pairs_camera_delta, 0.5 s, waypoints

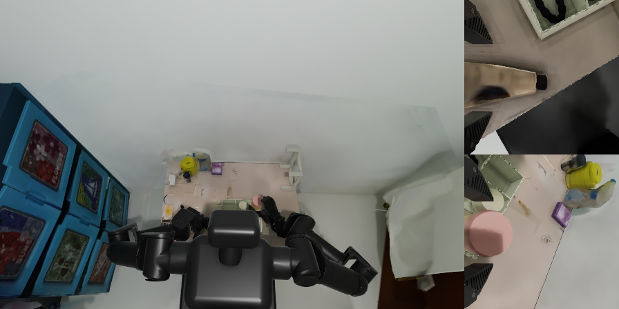R 133 255 1347, -36 -22 91, 87 -43 24, 84. L -152 436 1402, 8 52 85, -50 76 -42, 89. Camera 1464, 2 -47 -88

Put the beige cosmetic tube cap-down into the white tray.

R: position x=+0 y=+0 z=+0 rotation rx=-0.5 ry=+0.1 rz=+0.2 grip=+1 | L: position x=+1 y=+6 z=+5 rotation rx=-0.2 ry=+0.0 rz=+0.0 grip=-67
